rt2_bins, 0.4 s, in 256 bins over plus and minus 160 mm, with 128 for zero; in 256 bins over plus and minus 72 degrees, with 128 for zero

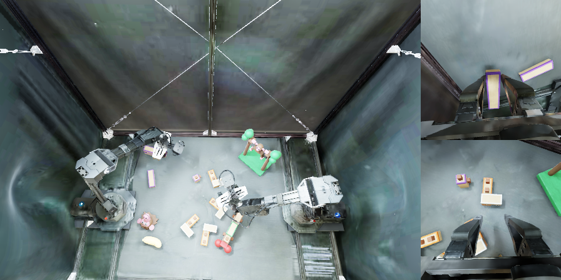R 88 -77 81, 58 27 -77, 42 -91 0, 45. L 287 247 62, -3 2 -100, -96 27 3, 30. Camera -223 8 1241, 45 -1 -89, 1 -100 2

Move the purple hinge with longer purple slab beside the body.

0 128 128 128 128 128 128 64 93 62 143 128 128 167 255
